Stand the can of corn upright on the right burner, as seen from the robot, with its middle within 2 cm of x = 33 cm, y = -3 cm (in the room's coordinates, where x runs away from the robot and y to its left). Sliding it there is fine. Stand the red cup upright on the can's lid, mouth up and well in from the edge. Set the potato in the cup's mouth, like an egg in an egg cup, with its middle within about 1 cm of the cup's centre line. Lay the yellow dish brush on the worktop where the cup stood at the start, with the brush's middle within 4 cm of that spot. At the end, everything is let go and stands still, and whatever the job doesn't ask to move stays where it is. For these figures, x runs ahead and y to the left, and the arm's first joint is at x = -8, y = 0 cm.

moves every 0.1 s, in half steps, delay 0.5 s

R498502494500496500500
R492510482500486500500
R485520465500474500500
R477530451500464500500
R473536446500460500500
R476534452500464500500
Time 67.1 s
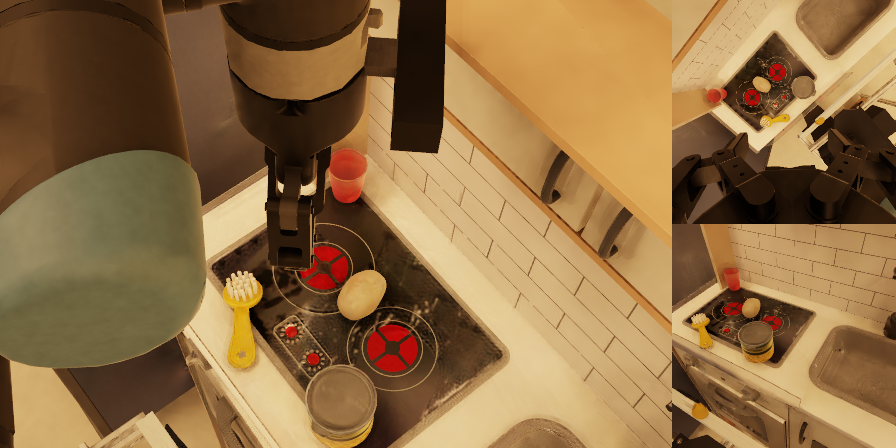C559 R493628330499600501492501400085

R482526466500474500500
R489518479500484500500
R493512488500492500500
R495508493
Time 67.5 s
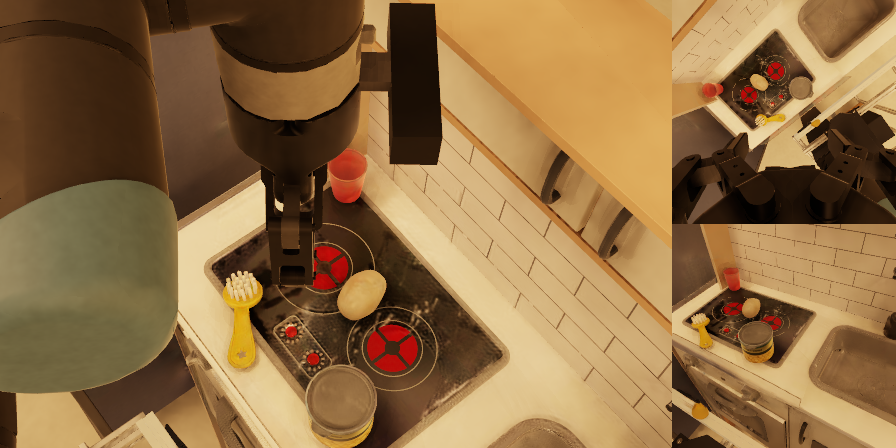C559 R492630327499600501500501400085

R497506497
R497506497
R497504499
hold
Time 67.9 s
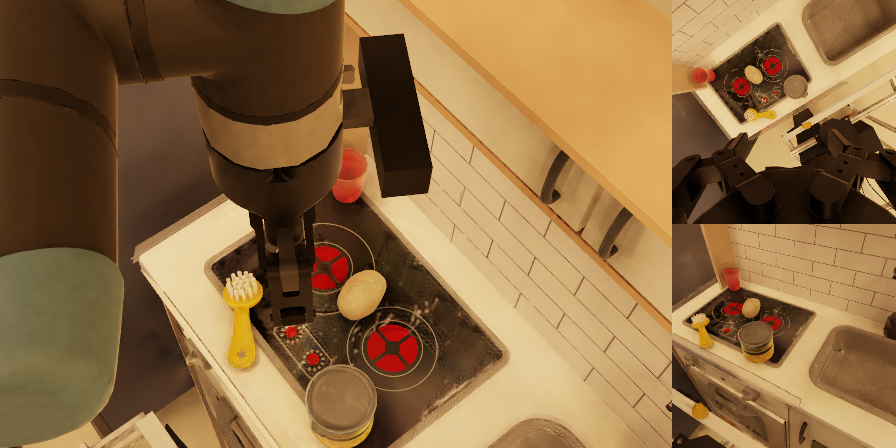C559 R489632323499600501513501401085

hold
hold
hold
R506508500500498500500
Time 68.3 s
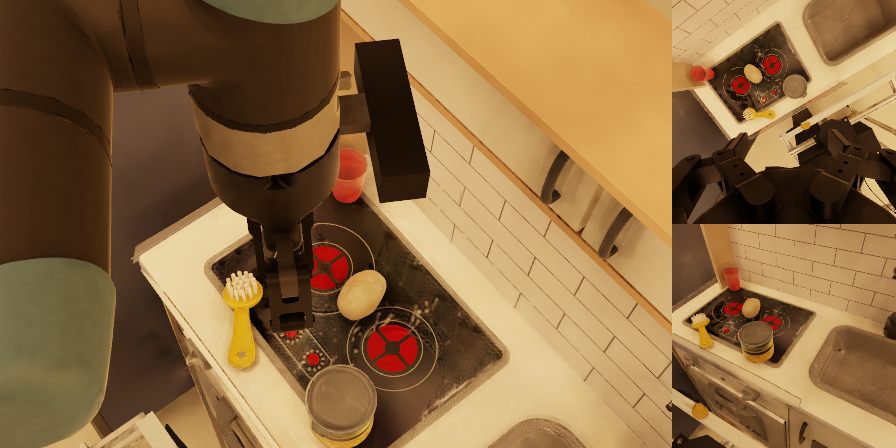C559 R489633322499600501514501401085

R520532500500492500500
R539568499499482498500
R557610496499470498500
R569652493499460498500
R569684489499452498500
R558706484499446498500
R542712482499444498500
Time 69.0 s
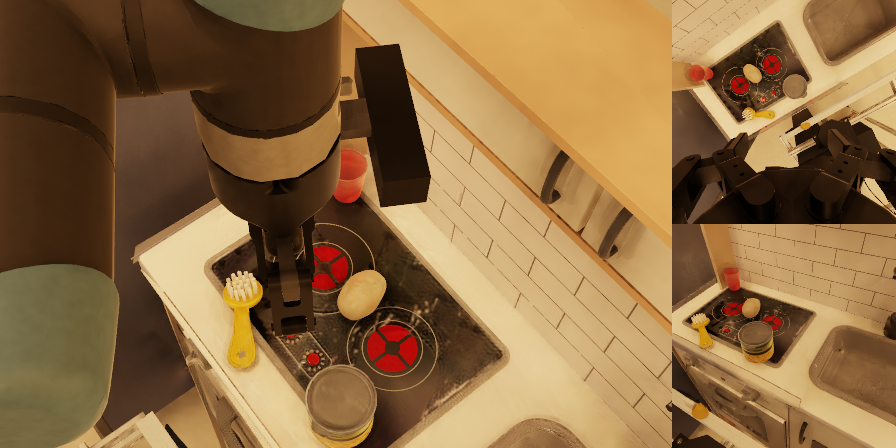C559 R490635322499600501515501401085

R522706480500444500500
R505686481498448501500
R492656482498454501500
R488616486498466501500
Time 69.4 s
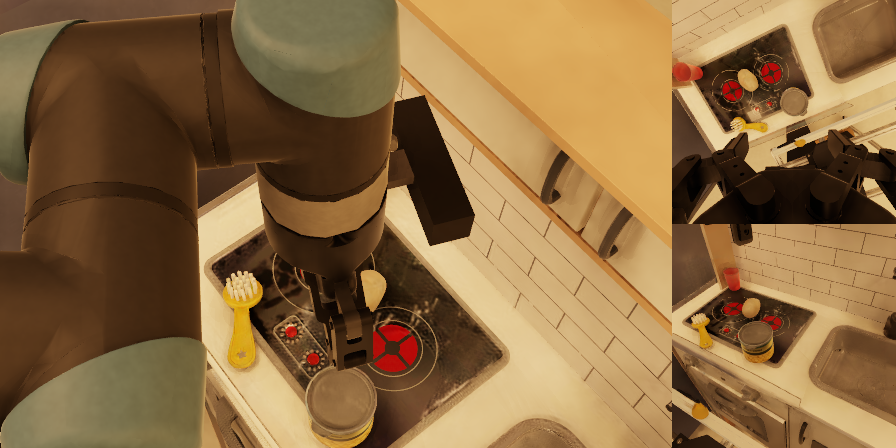C559 R497651321500600501529501404085

R490574491500476500500
R493542494500486500500
R497522497500492500500
R499510498
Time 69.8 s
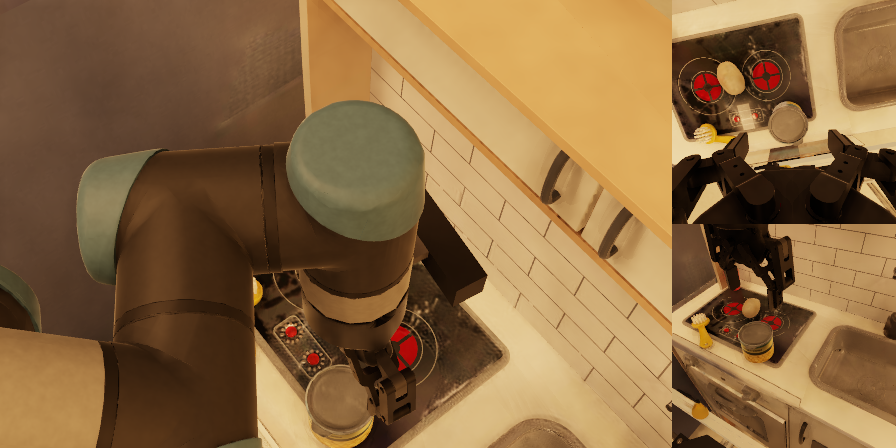C559 R501675319500600500550500414085

R500506500
hold
hold
hold
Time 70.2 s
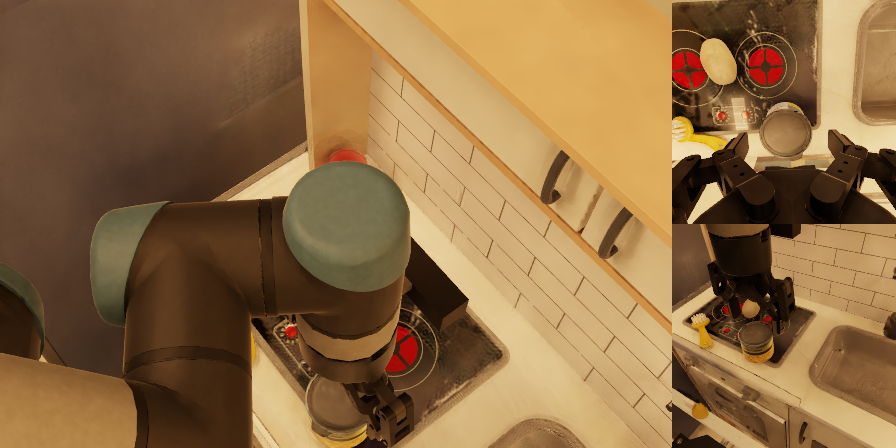C559 R500686318500600500560500420085

hold
hold
hold
R496508500
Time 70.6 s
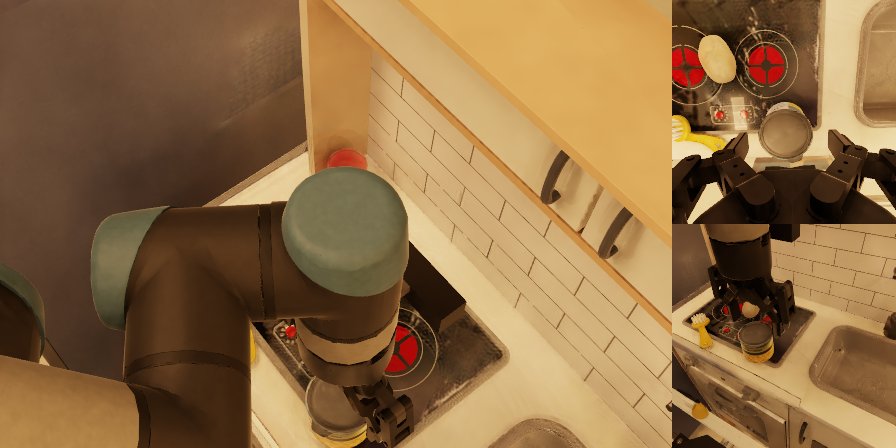C559 R500687318500600500561500421085

R494518500
R494518500
R494524500
R496526500
R498526501
R498526501
R500526500
R500520500
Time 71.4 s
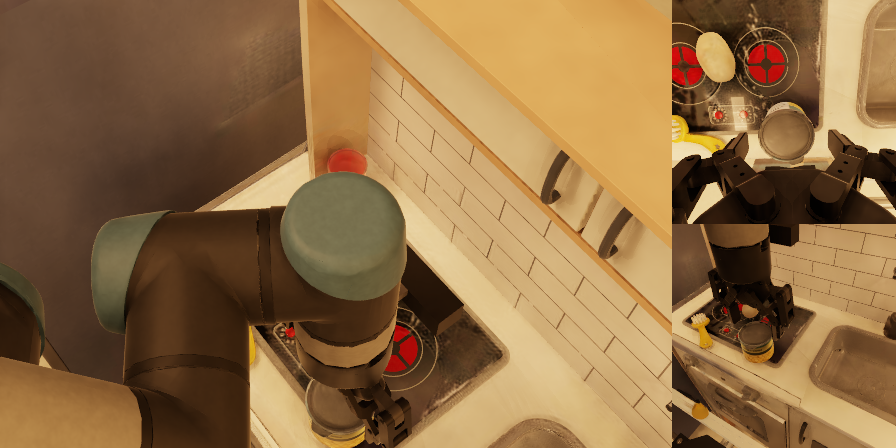C559 R500689318500600500561500421085

R500518500
R498514501
R498508501500502500460
R498504501500502500460
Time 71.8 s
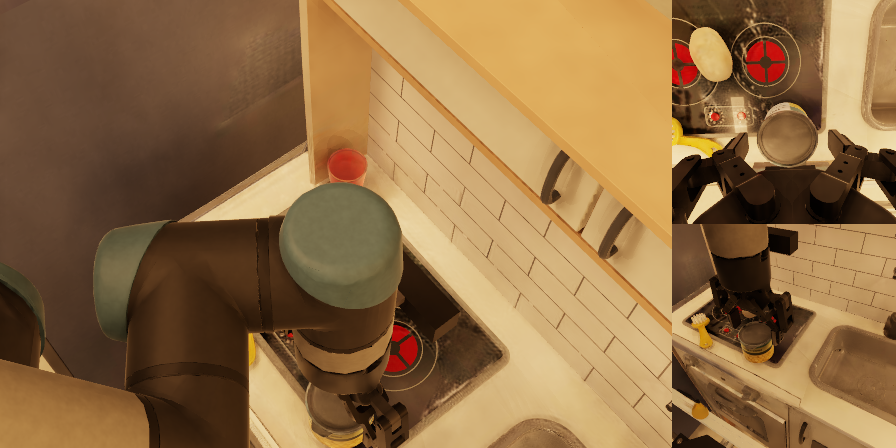C559 R499692318500600500561500421085

R500502500500502500460
hold
R500500500500500500460
R500500500500500500460
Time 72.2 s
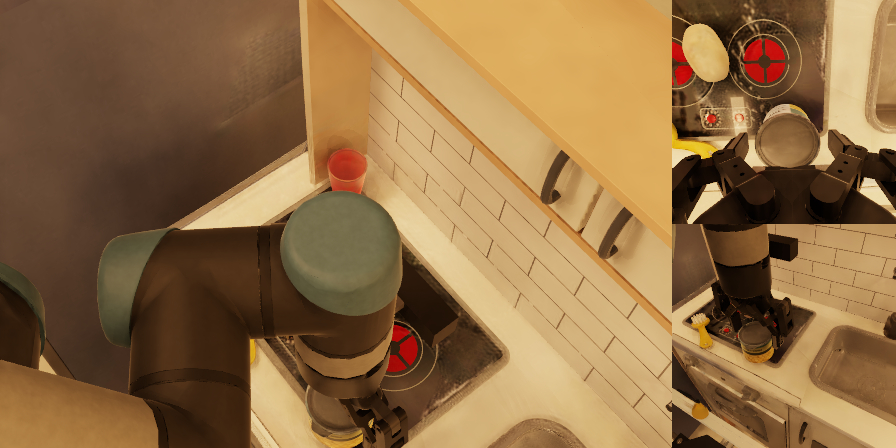C559 R499694318500600500561500421085

R501490502500500500460
R502478504500500500460
R505470507500500500460
R509462511
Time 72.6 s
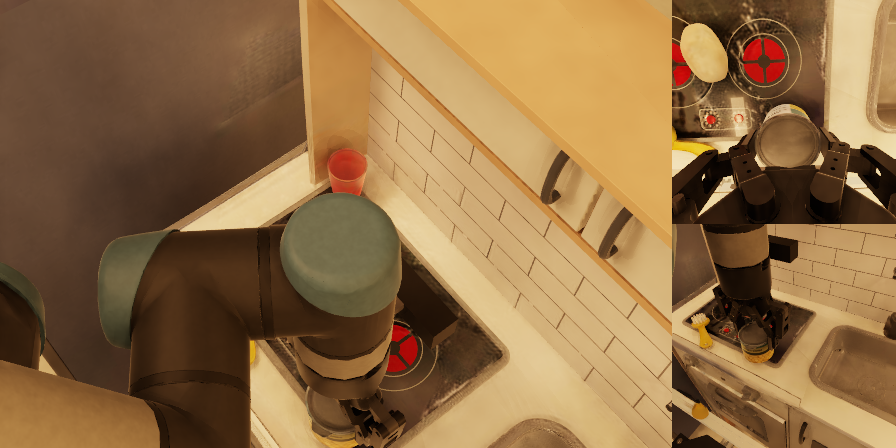C559 R499694318500600500561500420063

R510468509
R509476507
R506484504
R505490502
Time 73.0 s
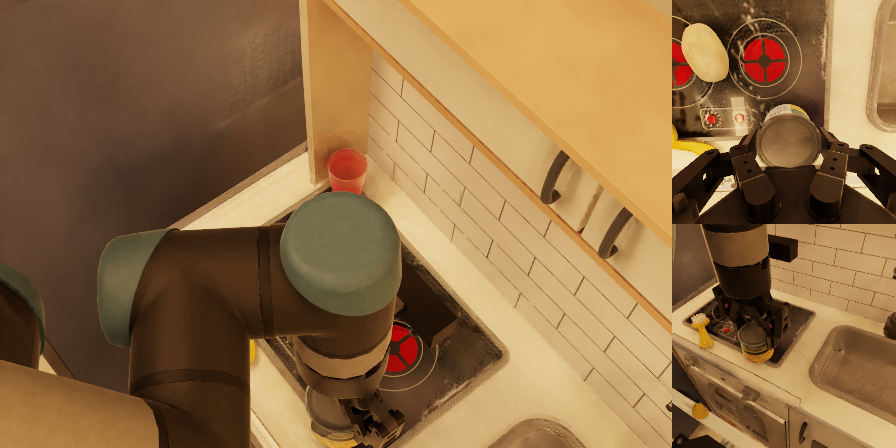C559 R499694318500600500561500420062

R505492502
R503494501
R503496501
hold
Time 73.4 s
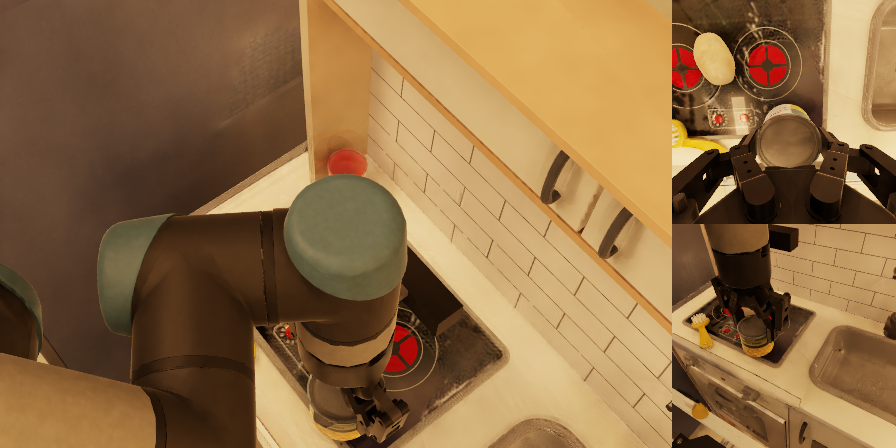C559 R500690319499600500560500420062

hold
hold
hold
R506502508500484500490
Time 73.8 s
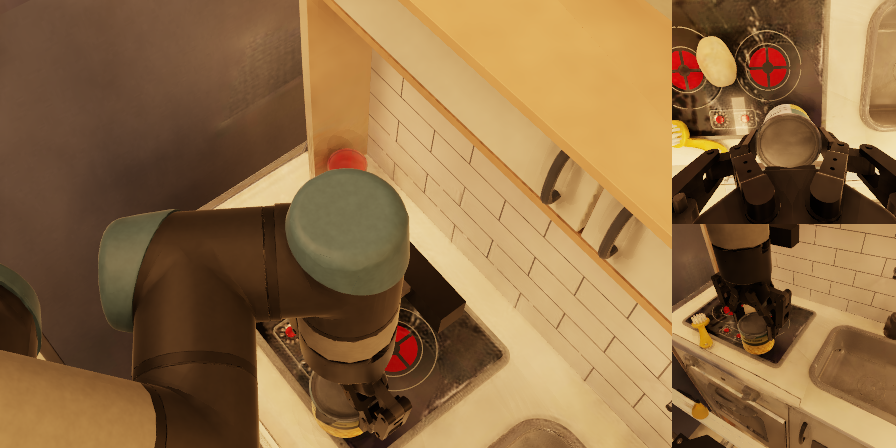C559 R500689319500600500561500420062

R514500518500470500490
R521498526500456500490
R526498532500448500490
R530496535500444500490
R531496537500440500490
R531496537500440500490
R531496537500438500490
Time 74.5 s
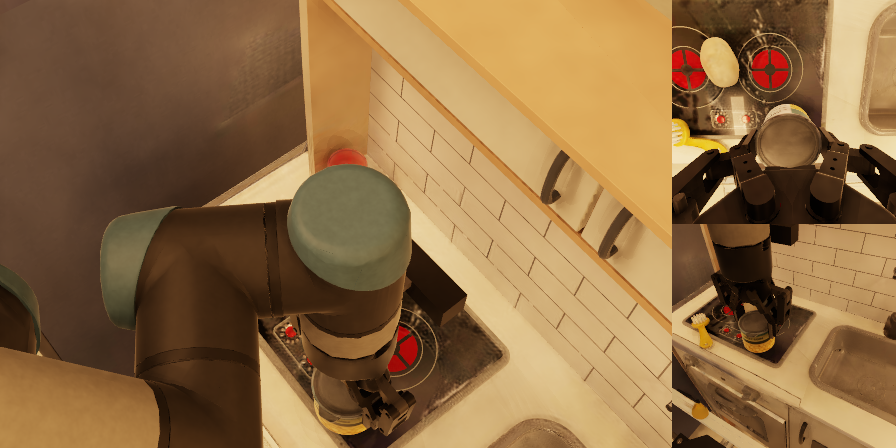C559 R501689320500600500564500424062

R531498537500440500490
R531500539500440500490
R531506537500448500490
R530512535500454500490
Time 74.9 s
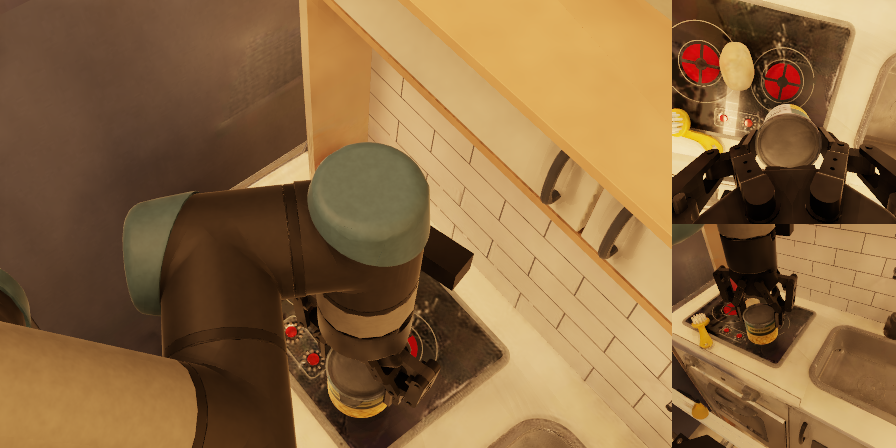C559 R504688324500600500580500440062

R526522531500468500490
R521528524500478500490
R516528517500488500490
R509526511500494500490
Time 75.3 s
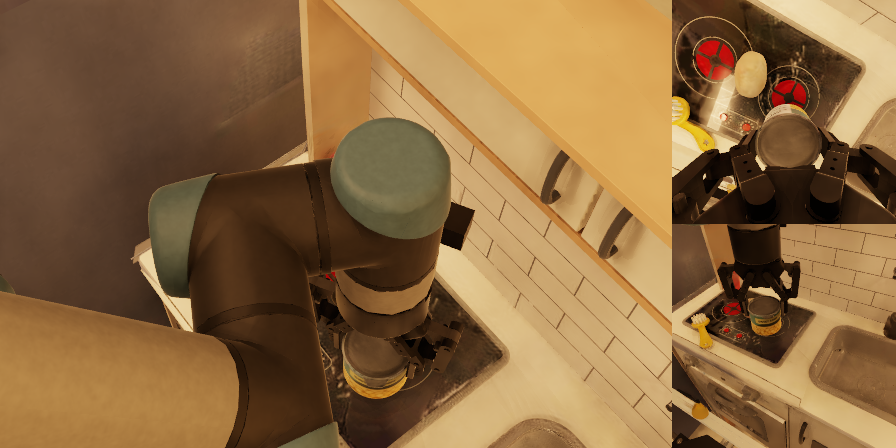C559 R508688328500600500592500462062

R506526508
R504522505
R502518504
R500514500
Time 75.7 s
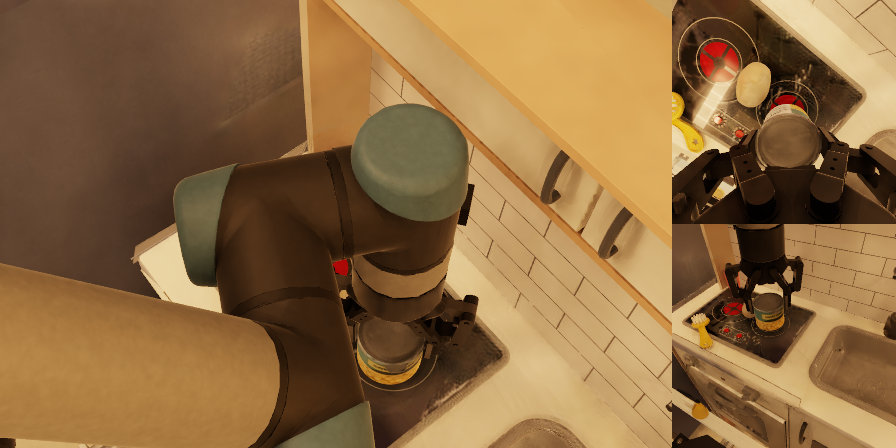C559 R511690332500600500597500476062

R498510501
R497506499501500502522
R496504500501500502522
R496492500501500502522
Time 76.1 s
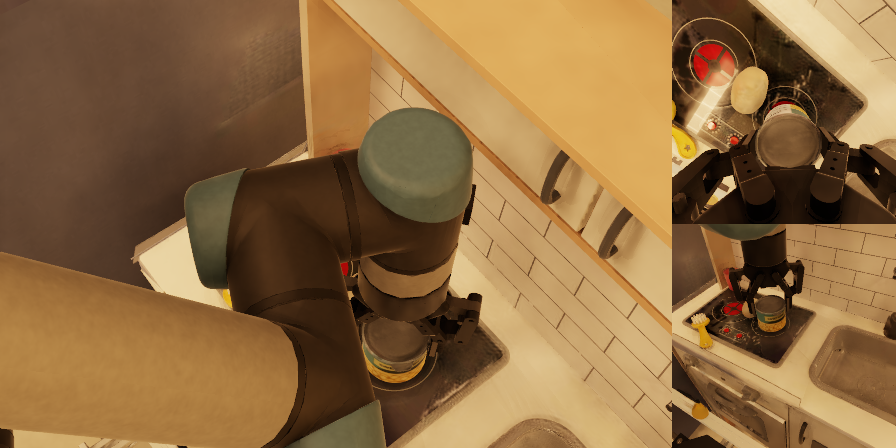C559 R512692333501600500598499478062

R495480498501500502522
R494470496500500500522
R493462494500500500510
R492458492500500500467
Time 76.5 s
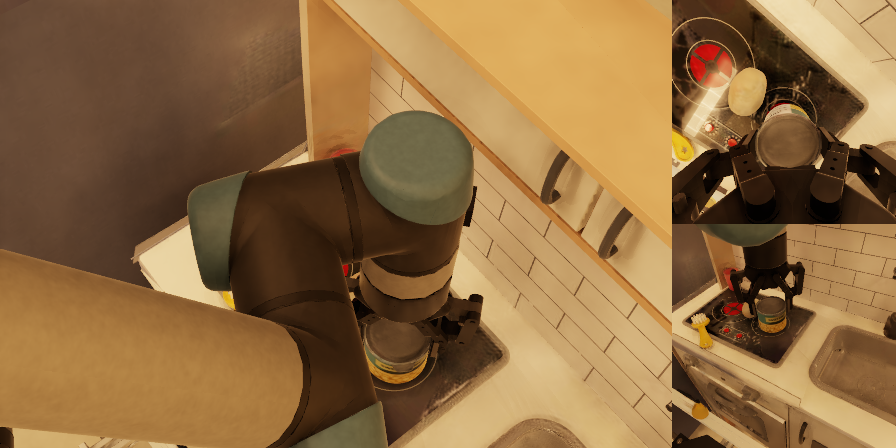C559 R513693333501600500598499478062

R489456489500500500467
R492466492500500500467
R495476493
R498484496500500500475
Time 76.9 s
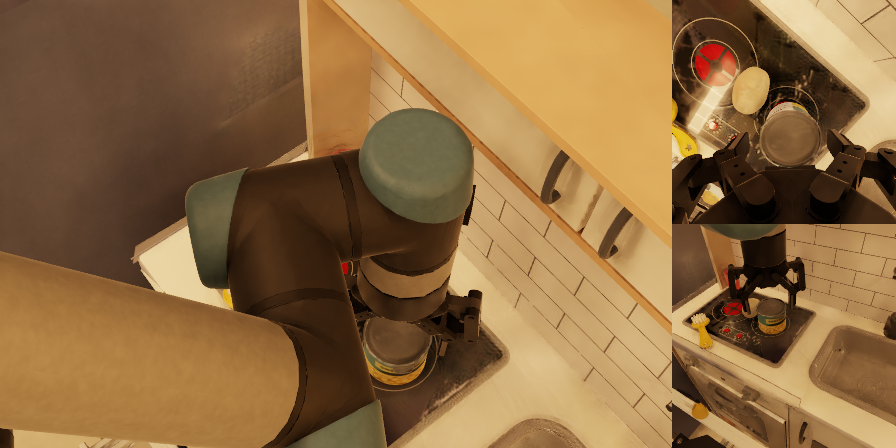C559 R512692333500600500598500478083

R501490497499500498489
R502494499
R502494499
R502496499
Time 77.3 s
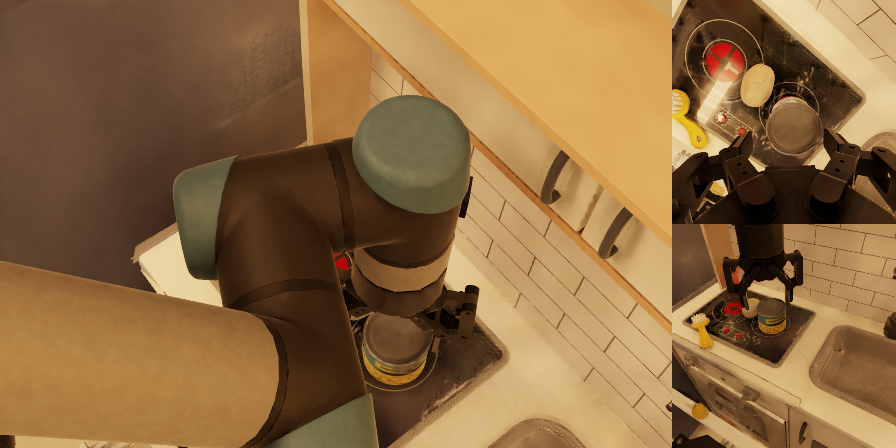C559 R510688332499600500598501478069

hold
hold
hold
R501500508502494499500
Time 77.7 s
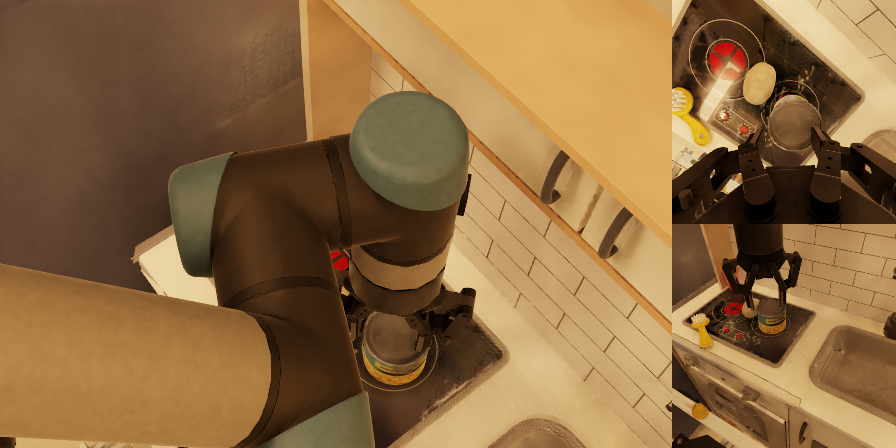C559 R510686332500600500598500478051

R498500527507482495500
R495500556511462491500
R489500589519440483500
R480498619524418475500
R468494643528402469500
R456490659530390464500
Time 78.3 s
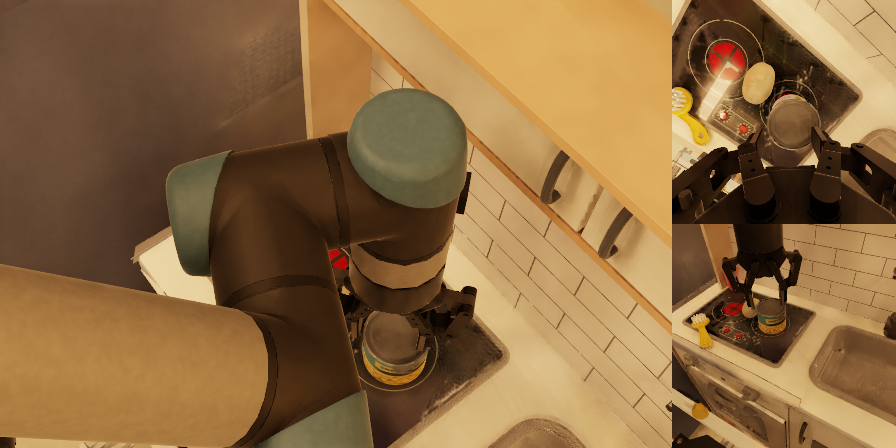C559 R510686332501600500598500479051

R443484665531384459500
R432478660530384457500
R426476645526392459500
R430478622521408463500
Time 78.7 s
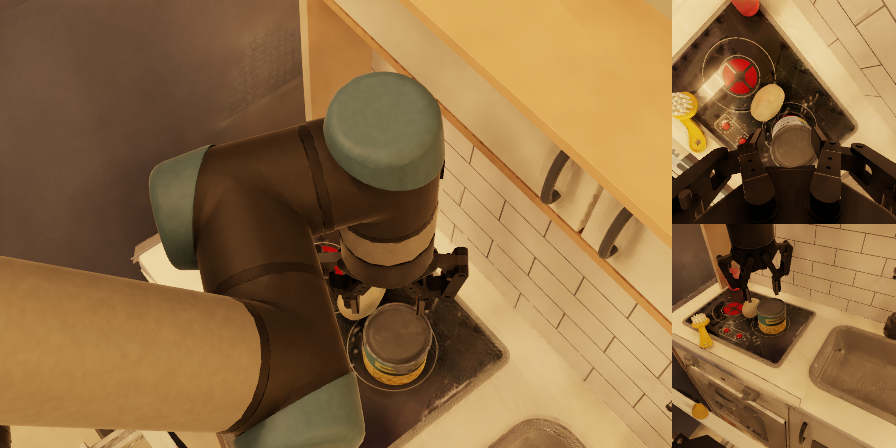C559 R510685341506600507600493500051

R441482592516430472500
R457490559511454480500
R473496533506472489500
R483502516502486495500
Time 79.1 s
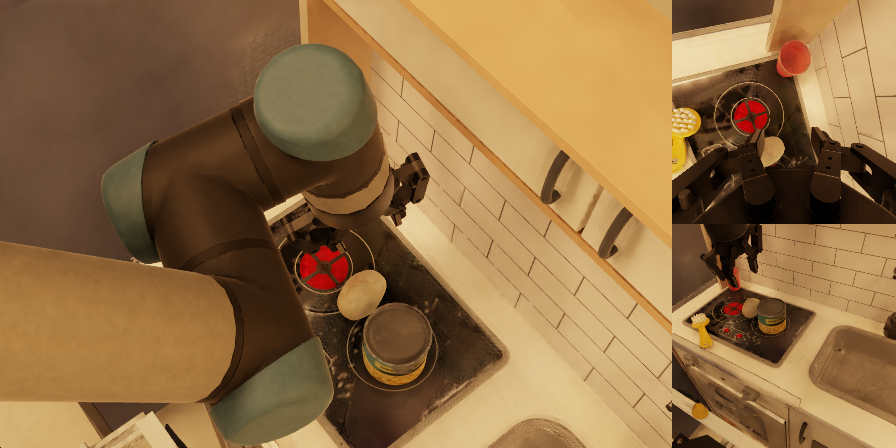C559 R505683361515596525587475542051

R490504506502492499500
R493506503
R494506500
R496506500
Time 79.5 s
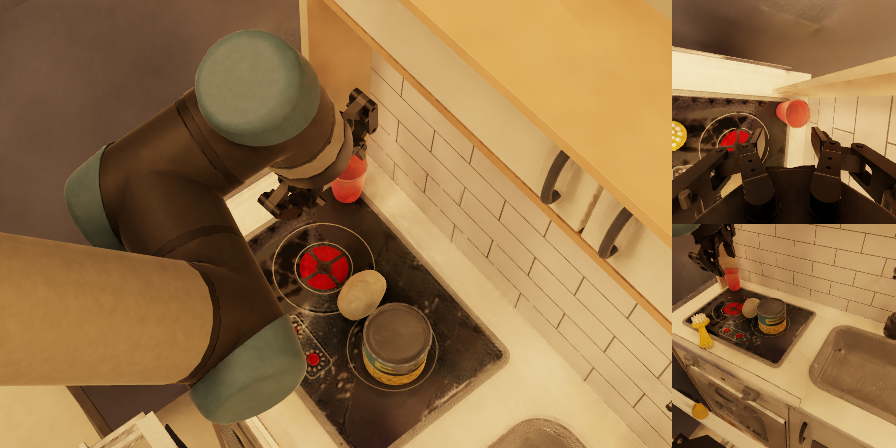C559 R498680373518591538565460564051

R497506499
hold
hold
hold
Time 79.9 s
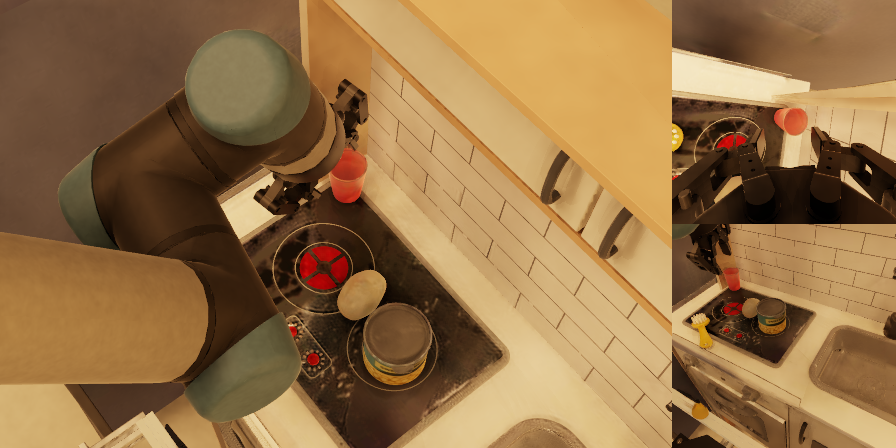C559 R497679374518590540561458567051

hold
hold
hold
hold
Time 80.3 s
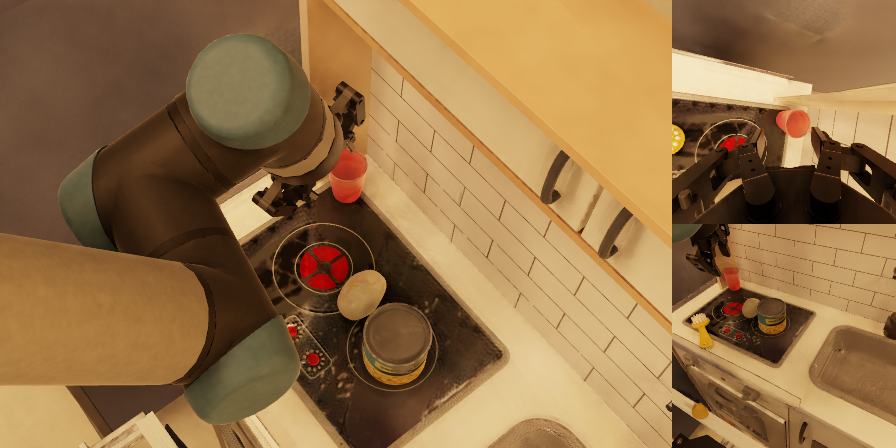C559 R496680374517590540561459567051

hold
R503506503500500500467
R507516506500500500467
R505516507500500500467
R504512505
R504516509499500498474
R505522511499500498488
R506528515
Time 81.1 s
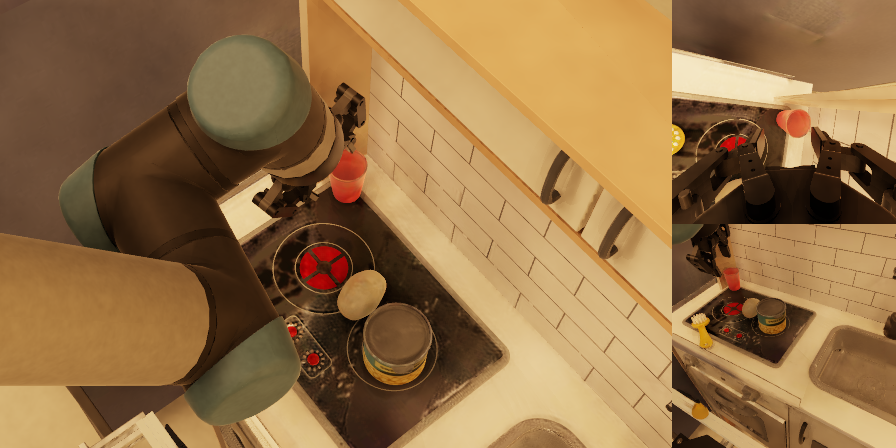C559 R496681374517590540562459567051

R507532517
R507536517
R508536518
R507534517
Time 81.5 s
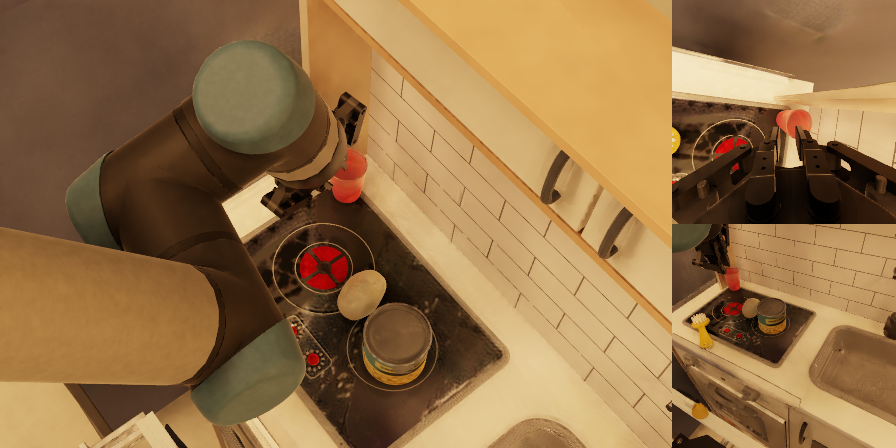C559 R497683375517590540562459567019

R506530515
R505524513
R505518511
R500512504
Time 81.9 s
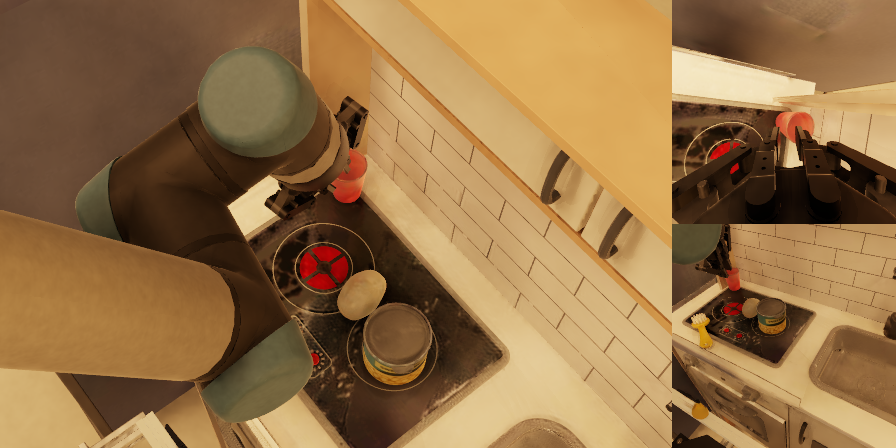C559 R498686376518590539562459567018

R496506500
R491504495500500500493
R490504491500500500493
R486504488500500500489
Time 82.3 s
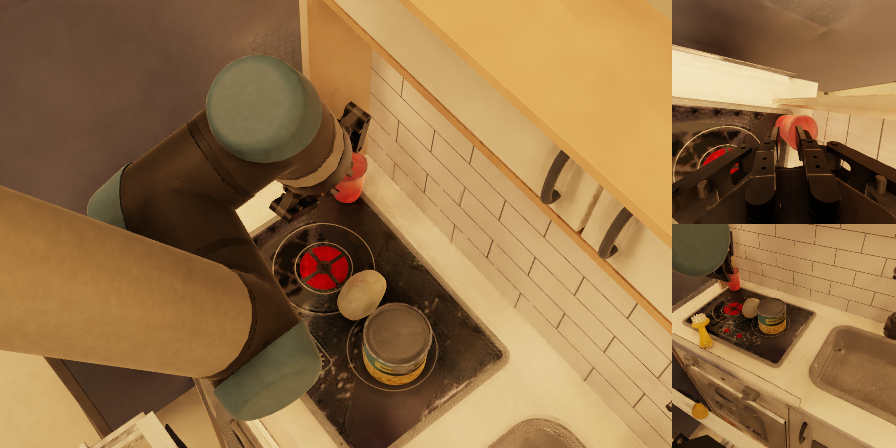C559 R498690378518590539562459567018

R486504488500500500489
R488504488500500500485
R489502489500498500489
R492500492500498500491
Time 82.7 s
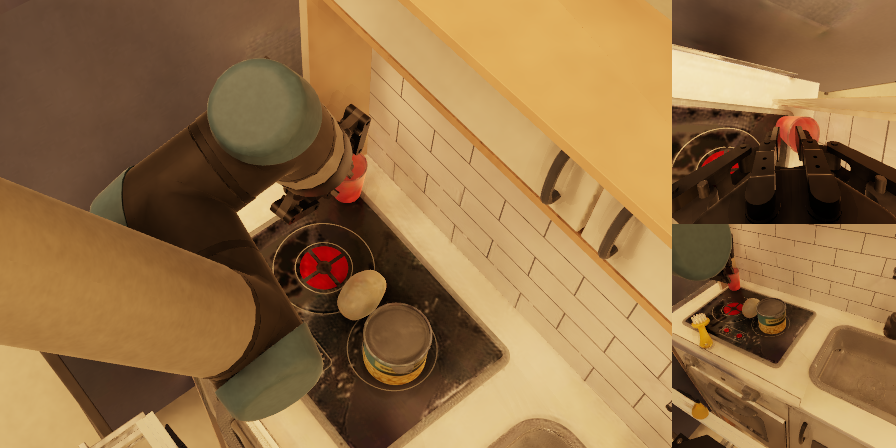C559 R498691378518590539562459567018

R494500496500498500493
R495488493500500500494
R494478490500500500494
R492468486500500500494
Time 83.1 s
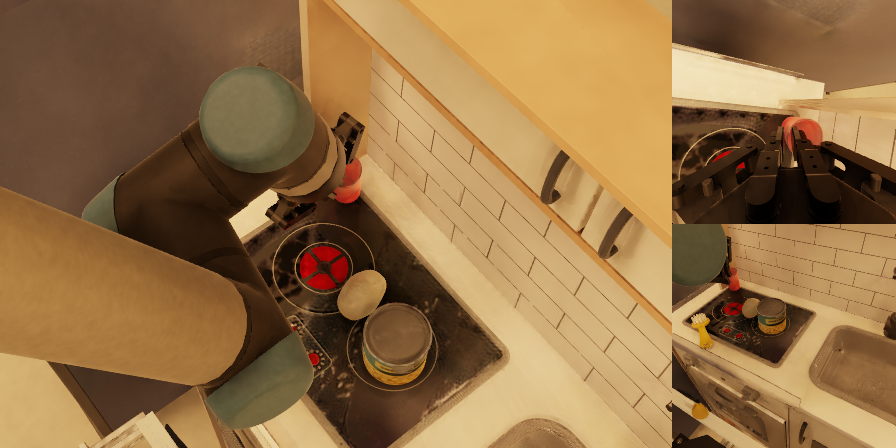C559 R497692377518590539562459567008

R491462484
R490458482
R490456482
R492466486
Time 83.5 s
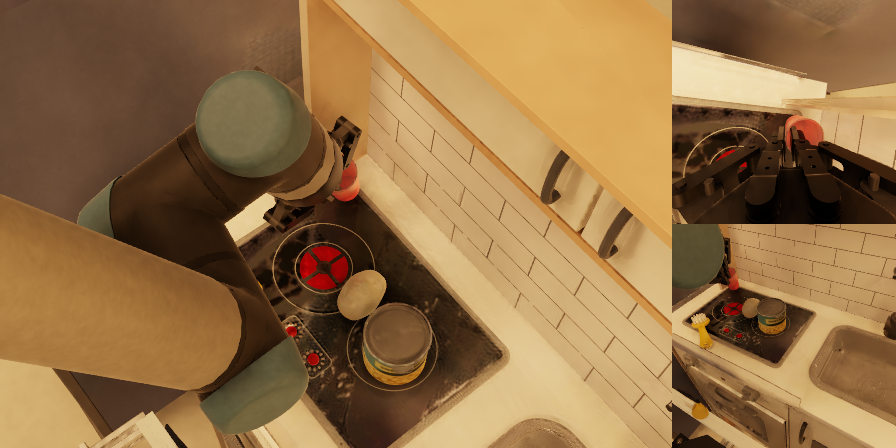C559 R496692376518590539562459567006

R492476490
R493486494
R495494498
R497498499
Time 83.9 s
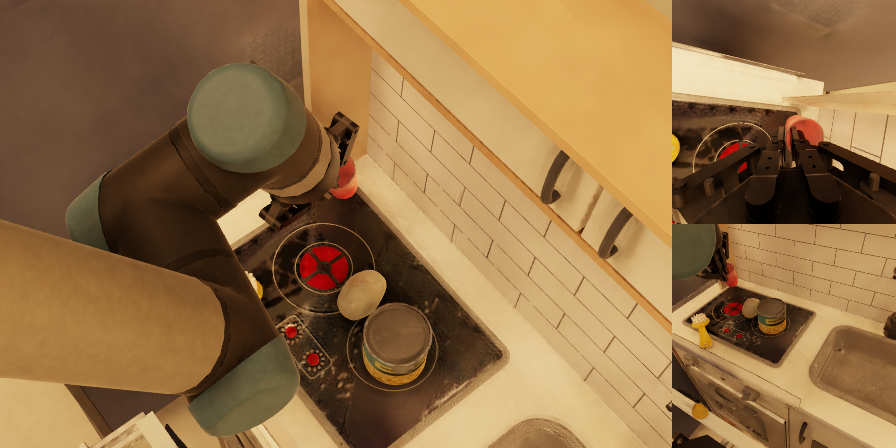C559 R495688374518590539562459567006

hold
hold
hold
R504492490500508504494
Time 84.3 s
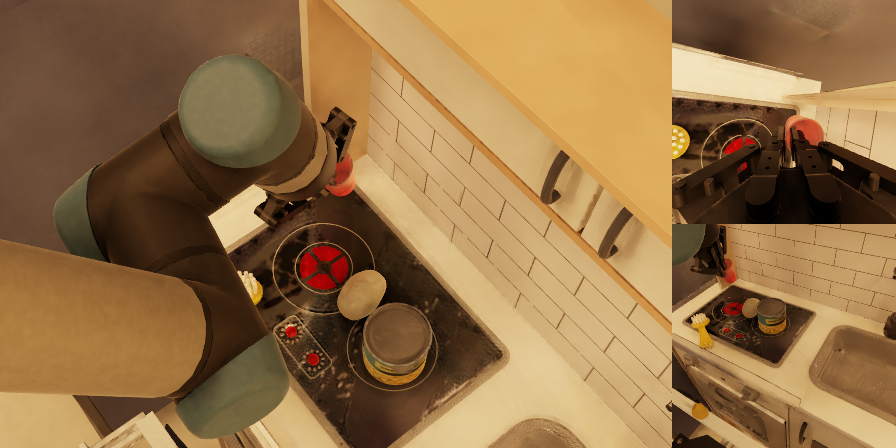C559 R495684373518590539562459567006

R521474463498530510494
R537448426494558518494
R547426394493584525494
R545416379491596525494
R536424390494586522494
R524444421495562515494
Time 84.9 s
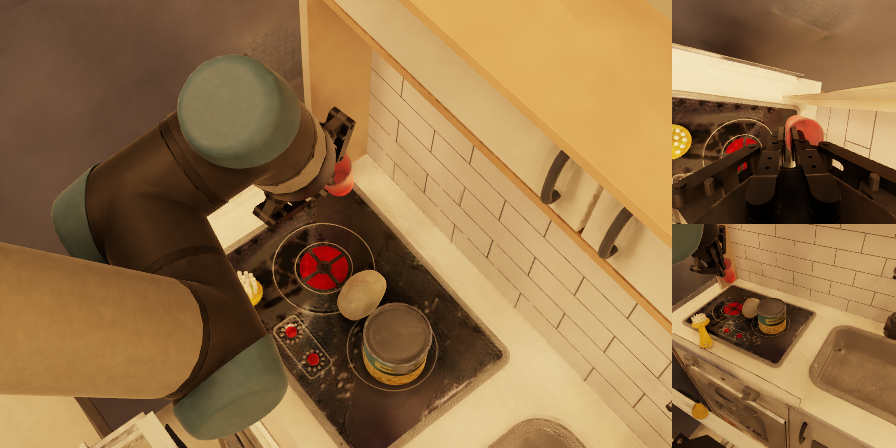C559 R495684372517590539563459567006

R514462451497538508494
R508478473498520505494
R505488487499510503494
R506492493
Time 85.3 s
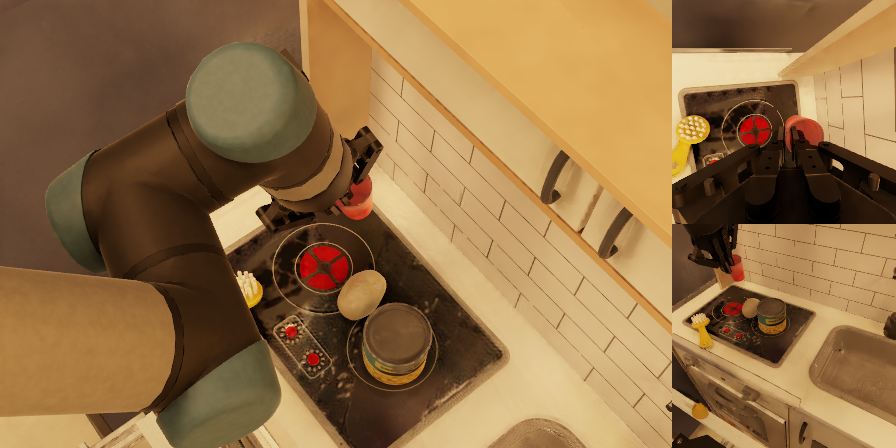C559 R499677362519593531582467546006

R506496498
R504496500
R504498500
hold
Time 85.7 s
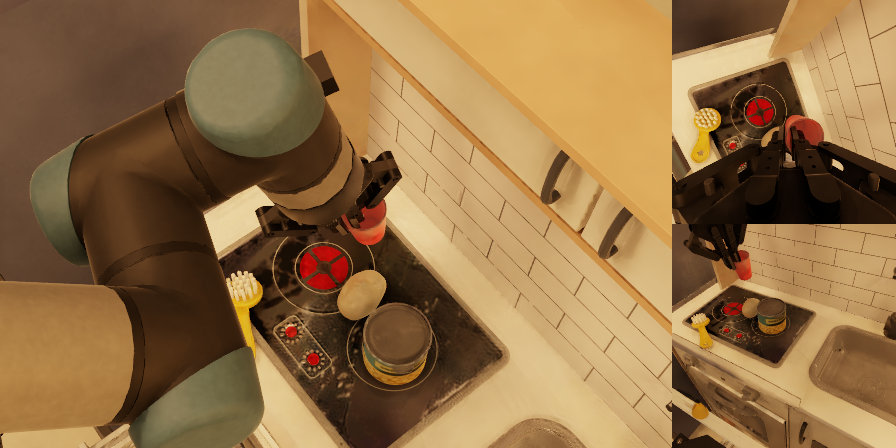C559 R501672354520595526592473529006

hold
hold
hold
R504504490499508503494
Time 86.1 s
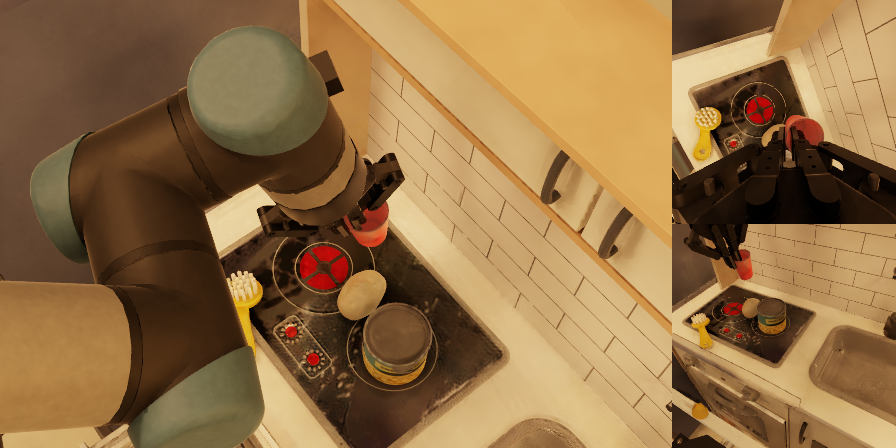C559 R501671353520595525592473528006

R516506461497530508494
R530510425494558518494
R540512393493584525494
R541512379492594527494
R533508391492584523494
R522506422494562516494
R512502452496538510494
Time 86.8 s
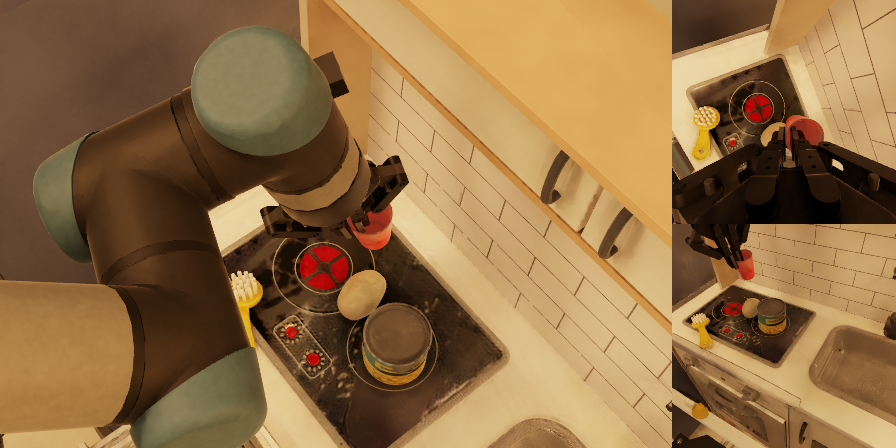C559 R502671352520595524594474524006

R506500474498520505494
R503500486499510503494
R501500493
hold
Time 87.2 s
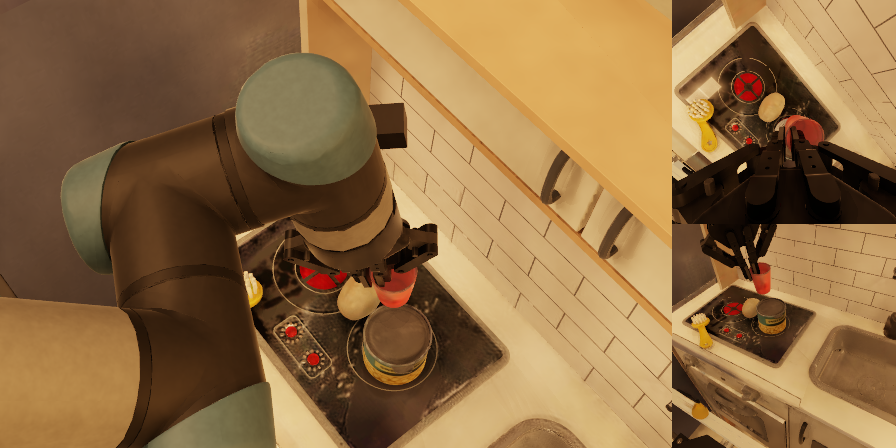C559 R507673339517598514598484491006

hold
hold
hold
hold
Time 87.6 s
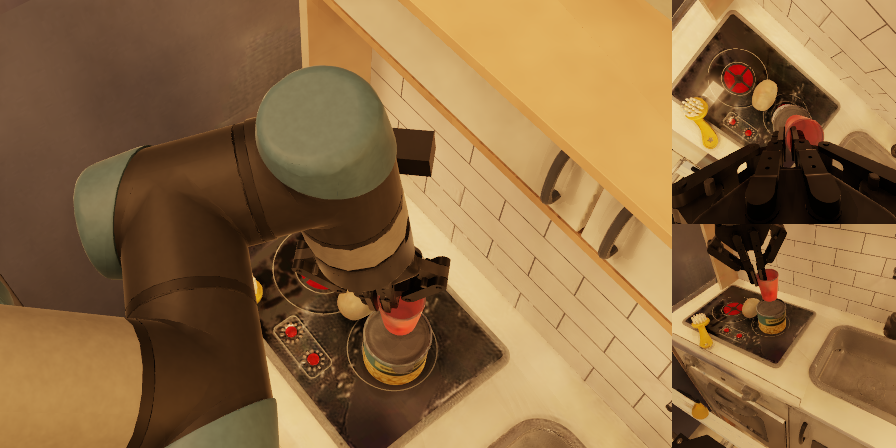C559 R508673335515598511597487479006

R500506500
R500514500
R500520500
R497524499
R497524499
R497520499
R497516499
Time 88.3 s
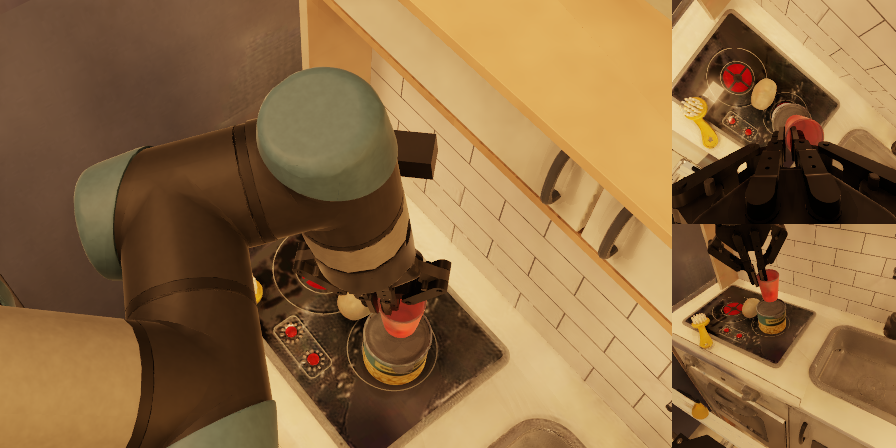C559 R508673334515598511597487478006

R498512501
R498508501500500500514
R497504499500500500512
R495492498500500500512
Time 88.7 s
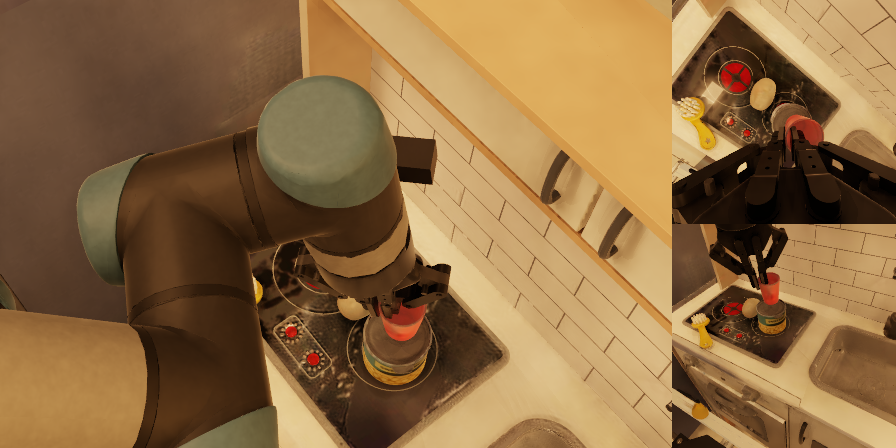C559 R508675334516598511597487478006

R492482497500500500512
R492470497500500500511
R492462497
R492458497
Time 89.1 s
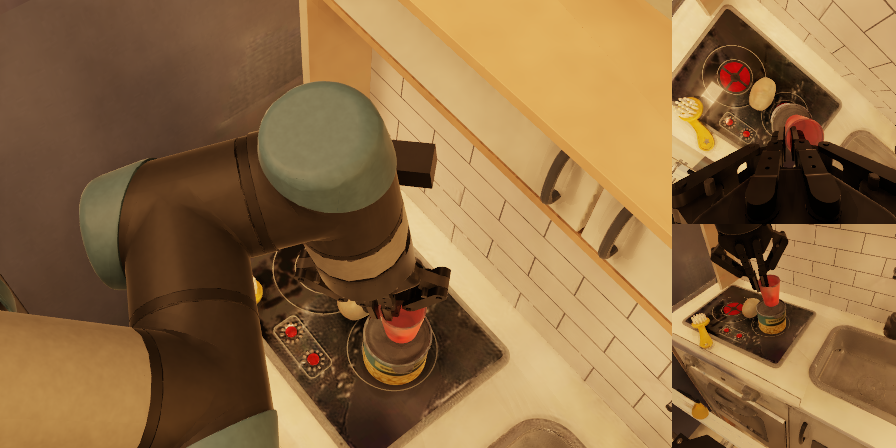C559 R509676334516598511597487478006

R494454496
R494454496500500500540
R493452494500498500540
R494464496500498500540
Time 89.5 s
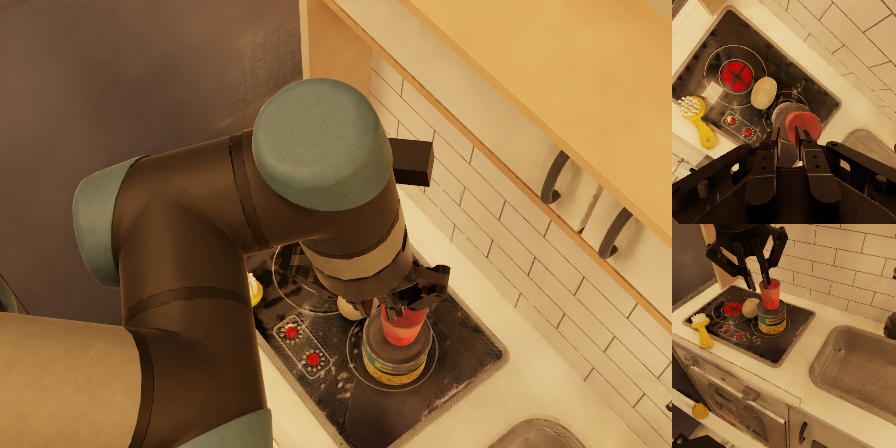C559 R508674334516598511597487478018

R497474497500498500540
R497484499500500500540
R500490500500500500527
R501494502500500500513
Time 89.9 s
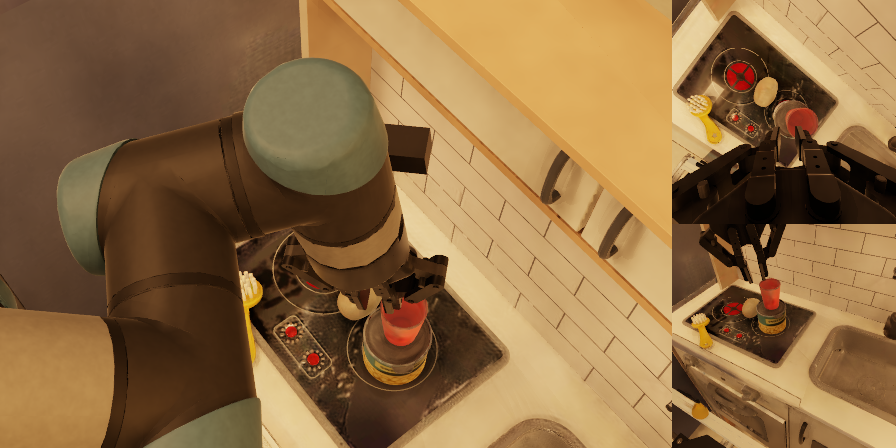C559 R507669333516598511597487478018

R501496502500500500508
R501498502500500500505
hold
hold
